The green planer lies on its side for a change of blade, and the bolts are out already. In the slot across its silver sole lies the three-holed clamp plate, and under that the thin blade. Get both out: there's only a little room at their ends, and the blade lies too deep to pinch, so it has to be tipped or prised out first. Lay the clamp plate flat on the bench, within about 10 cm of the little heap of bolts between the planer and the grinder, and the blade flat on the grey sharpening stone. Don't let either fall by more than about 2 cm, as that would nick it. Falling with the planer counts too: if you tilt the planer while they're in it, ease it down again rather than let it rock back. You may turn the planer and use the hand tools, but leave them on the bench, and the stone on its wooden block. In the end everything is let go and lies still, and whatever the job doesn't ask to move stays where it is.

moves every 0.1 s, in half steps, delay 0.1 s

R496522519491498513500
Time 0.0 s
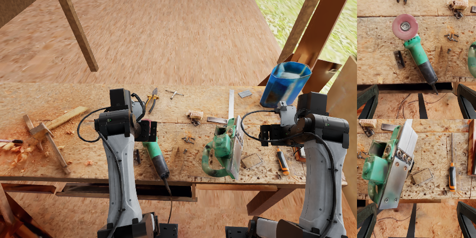C551 R581644343499588547600502498098 L462644348504587549600497496098

R493546538485494526500
R492542536486494523500
R487544539486492530500
R482544542486490535500
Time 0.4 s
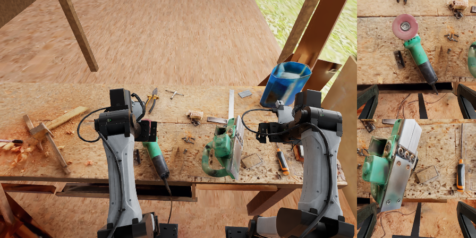C551 R580651348490591539599512499098 L462644348504587549600497496098

R482556551484490543500
R482558554484492546500
R482550551488494548500
R482546551490494549500
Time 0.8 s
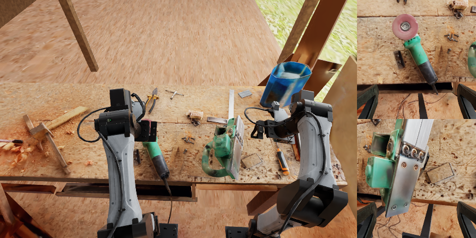C551 R579665357467591524594535496098 L462644348504587549600497496098

R487540551494498551500
R488536552496500550500
R491534553499502550500
R492534552499504550500
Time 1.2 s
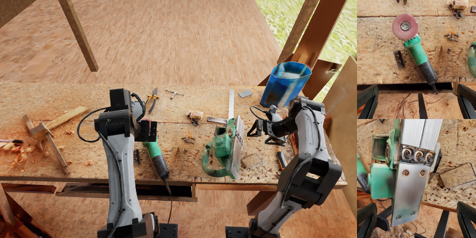C551 R579675362448584518584554491098 L462644348504587549600497496098

R496534550500506552500
R500532549501510551500
R498512539506508536500
R499508536507508533500
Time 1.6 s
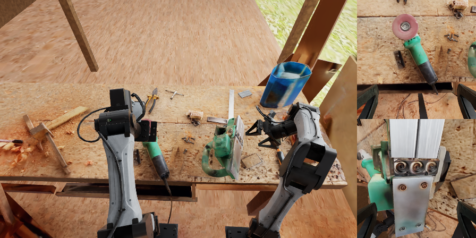C551 R579685368430570516567572482098 L462644348504587549600497496098

R501506535509508530500
R504514537506508532500
R505510530506508525500
R498502527509506518500
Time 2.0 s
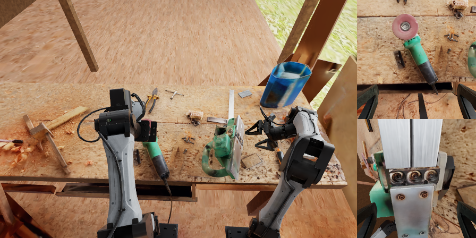C551 R579689370423561517557579478098 L462644348504587549600497496098

R494496525510504513500
R490500522507504512500
R488508519505502511500
R487512517503504512500
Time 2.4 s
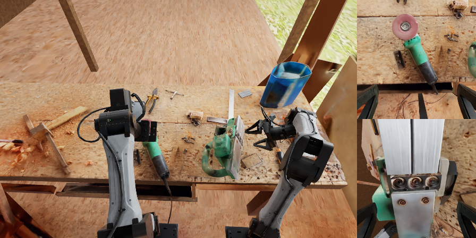C551 R579689372421559520555581480098 L462644348504587549600497496098

R485514514500504512500
R482512509499504513500
R484508508496502512500
R485506507497502511500
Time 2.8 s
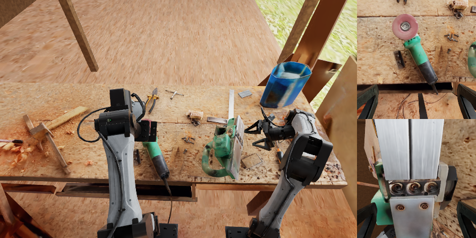C551 R578691373421557521553582480098 L462644348504587549600497496098

R488504507498500508500
R490500506500500507500
R491500508501500506500
R491500508501500506500
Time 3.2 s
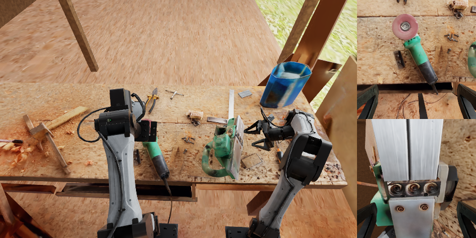C551 R578691374420556521552583479098 L462644348504587549600497496098

R493500507501500506500
R494500506
R498498504
R499496503
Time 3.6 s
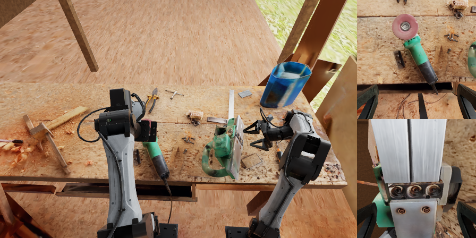C551 R577691374419554521550584479098 L462644348504587549600497496098

hold
hold
hold
R492504503
R483510503
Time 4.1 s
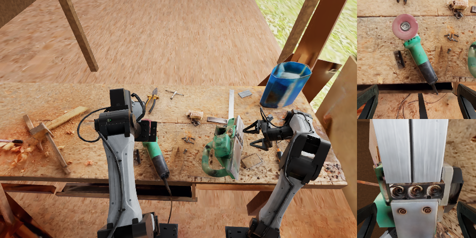C551 R576691375419554522551584481098 L462644348504587549600497496098

R475514501
R474512493494502501500
R479506492494504501500
R487498491
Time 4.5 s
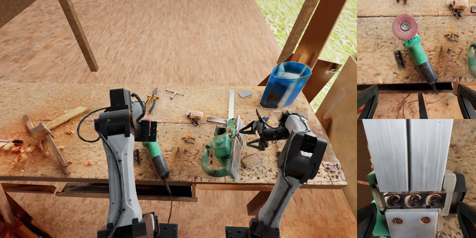C551 R573695376419554521551584480098 L462644348504587549600497496098

R487492491
R487490494
R482490494
R482488494
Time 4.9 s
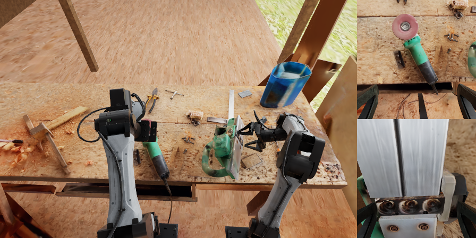C551 R571697376418554521550584478098 L462644348504587549600497496098

R489484493
R495480492
R497480492
R497480492
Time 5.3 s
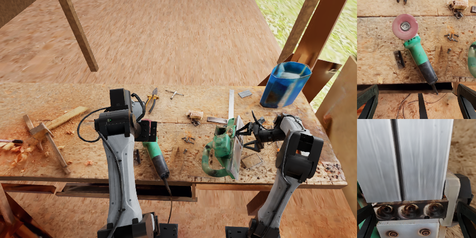C551 R570698376418554520550584478098 L462644348504587549600497496098

R497480492
R500482496
R499486498
R499494498
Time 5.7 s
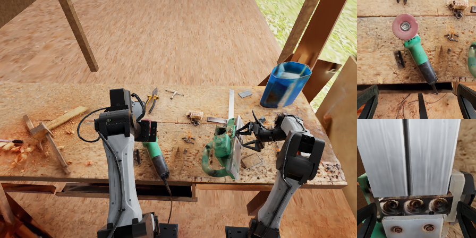C551 R570695376419554522550584479098 L462644348504587549600497496098

hold
R501504497
R502504499
hold
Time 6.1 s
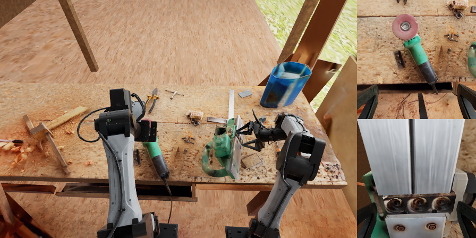C551 R570695375419554522550584479098 L462644348504587549600497496098

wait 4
R498506501
R494508501
R489510502
R487510501
R485510502
R500500500500500500500
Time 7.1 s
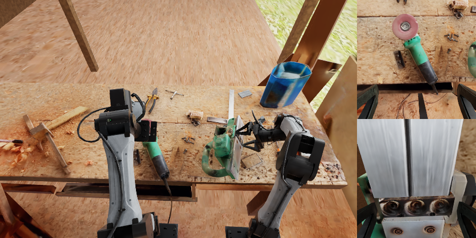C551 R570696376419554523550584479098 L462644348504587549600497496098

hold
hold
hold
R499500503502500499495
R499500503502500499495
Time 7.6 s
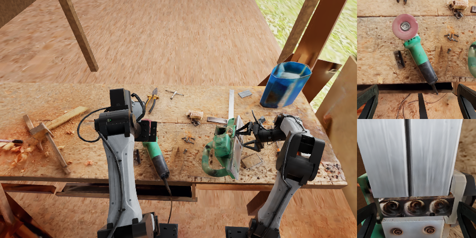C551 R570696376419555523551584479095 L462644348504587549600497496098

R498500501500500500490
R498498501500500500490
R498498501501500502490
R499498503501500502490
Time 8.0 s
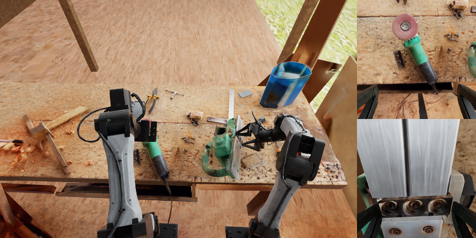C551 R570696376420555522551583478082 L462644348504587549600497496098

R497496502501500502490
R497498502501500502490
R498498501501500502495
R498498501501500502495
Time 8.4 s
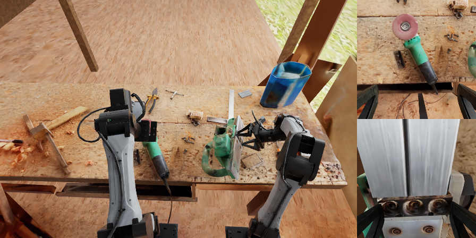C551 R570696376420555523551583479080 L462644348504587549600497496098

R498498501501500502495
R498498501501500502505
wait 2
R504494500
R512488497
R529474494
R548460494
